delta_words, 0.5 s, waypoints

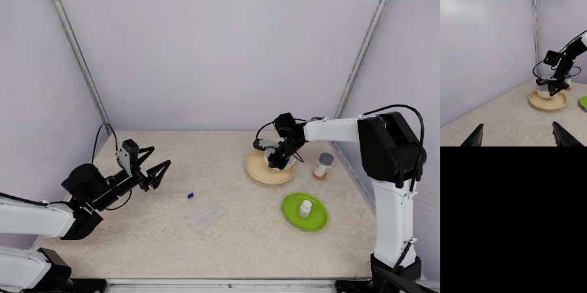R 210 598 617, -22 92 34, -55 17 -82, 13. L -178 412 456, 68 -14 72, 73 11 -67, 70. Camera 653, 0 63 77, 100 0 0

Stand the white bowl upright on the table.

R left 2 up 6 away 1 close 13 L open 1
